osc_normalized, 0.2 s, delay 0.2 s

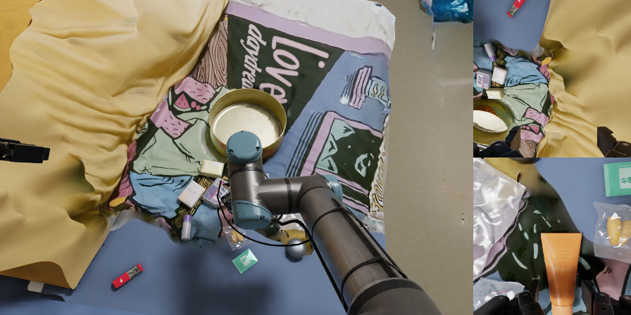R 505 -38 27, 2 -3 -100, -65 76 -4, 53. L 381 360 402, 48 -2 -88, 2 100 -1, 88. Camera 140 -76 914, 49 9 -86, 18 -98 0

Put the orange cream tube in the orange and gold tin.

[-0.001, 0.000, -0.009, 0.000, 0.000, 0.000, -0.22, 0.000, 0.000, 0.000, 0.000, 0.000, 0.000, -1.00]
